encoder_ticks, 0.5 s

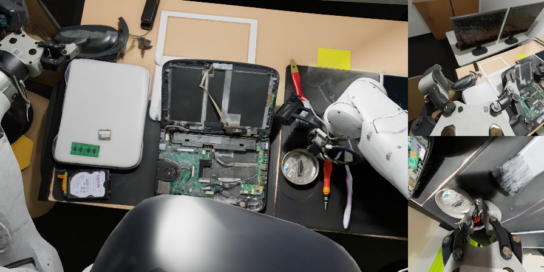R joints -9 -57 -14 -69 -10 -26 66, 422 -205 25, -15 7 -99, 89 -42 -17, 11. L joints 84 -85 -124 -127 50 -33 -62, 453 350 348, 93 -25 -26, -26 -97 0, 120. Camera 177 9 1024, 20 5 -98, 26 -97 0
1946,1404,1885,1266,1937,1754,2798,11,3007,1086,640,598,2622,1676,1340,120

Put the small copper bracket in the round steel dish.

1943,1408,1883,1252,1934,1768,2798,11,3007,1086,640,598,2622,1676,1340,120
